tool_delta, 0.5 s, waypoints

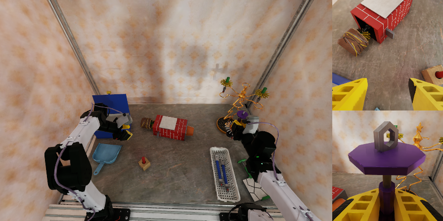R 345 550 440, -4 7 100, 100 1 4, 16. L -215 654 467, 64 71 29, 41 0 -91, 54. Camera 823, -1 72 69, 100 1 0

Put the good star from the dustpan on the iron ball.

R491559515483492502484 L500500500500500500499
